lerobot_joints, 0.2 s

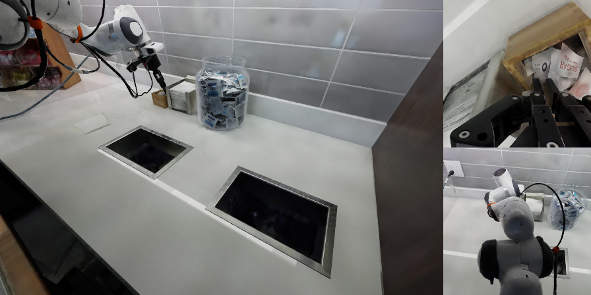R joints 6 55 15 -58 -33 119 62, 808 142 75, 21 -23 -95, 57 82 -7, 11. Camera 227 -578 403, 66 43 -61, 56 -83 2
{"j1.pos": 6.0, "j2.pos": 55.2, "j3.pos": 14.5, "j4.pos": -58.0, "j5.pos": -32.8, "j6.pos": 119.0, "j7.pos": 61.6, "grip.pos": 13}

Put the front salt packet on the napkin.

{"j1.pos": 6.1, "j2.pos": 53.5, "j3.pos": 14.7, "j4.pos": -57.6, "j5.pos": -32.3, "j6.pos": 116.8, "j7.pos": 60.9, "grip.pos": 0}
